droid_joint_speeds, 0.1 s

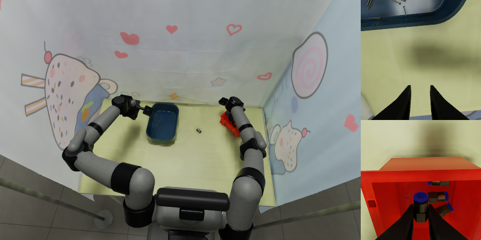R joints -48 14 -37 -50 -23 55 -66, 571 -236 58, 2 0 -100, 75 -66 2, 17. L joints -53 61 -53 -95 -13 13 -75, 478 309 153, 1 0 -100, -99 13 -1, 22. Camera -100 34 1182, 49 2 -87, 8 -100 2

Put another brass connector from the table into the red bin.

[0.08, -0.18, 0.21, 0.27, -0.19, -0.17, 0.10, 1.00, 0.00, 0.00, 0.00, 0.00, 0.00, 0.00, 0.00, 0.76]
